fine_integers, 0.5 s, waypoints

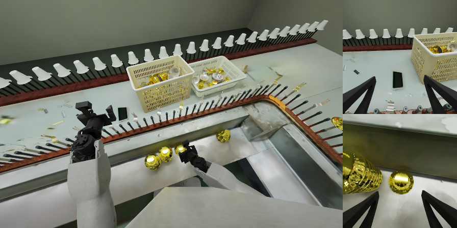R 344 -30 146, 57 31 -76, 46 -89 -2, 79. L 458 409 510, 94 23 -26, 24 -97 0, 89. Base. Head 0 58. Camera 160 61 944, 53 0 -85, 0 -100 0
34416,-3018,14623,-27165,-6495,-9865,7851,45807,40873,50959,-23675,-2856,-18077,8946,0,0,0,0,10136

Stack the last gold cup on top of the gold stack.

36160,-3110,11142,-27466,-6023,-9968,8050,45804,40884,50947,-23675,-2901,-18035,8936,23,-10,-9,0,10137
